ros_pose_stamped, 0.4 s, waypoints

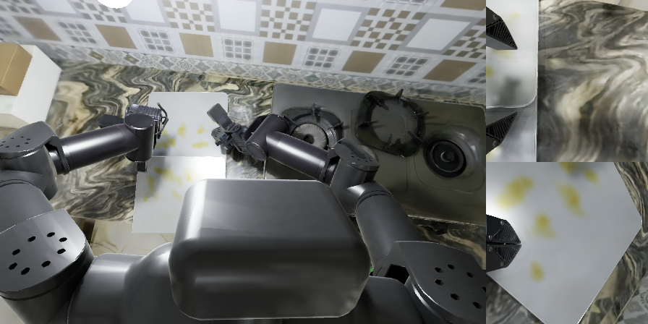R 463 150 23, 37 48 -79, 79 -62 -1, 0. L 313 390 46, -35 24 -90, 94 7 -34, 76. Camera 86 10 959, 28 2 -96, 9 -100 0
right_pose: {position: {x: 0.4628, y: 0.1497, z: 0.0230}, orientation: {x: -0.852, y: -0.412, z: -0.289, w: 0.144}}
right_gripper: {position: 0.0000}
left_pose: {position: {x: 0.3127, y: 0.3897, z: 0.0456}, orientation: {x: -0.680, y: -0.700, z: 0.037, w: 0.215}}
left_gripper: {position: 0.0764}

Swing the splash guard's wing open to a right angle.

right_pose: {position: {x: 0.4592, y: 0.1382, z: 0.0121}, orientation: {x: -0.857, y: -0.412, z: -0.280, w: 0.135}}
left_pose: {position: {x: 0.3085, y: 0.3858, z: 0.0245}, orientation: {x: -0.682, y: -0.700, z: 0.036, w: 0.209}}
left_gripper: {position: 0.0753}
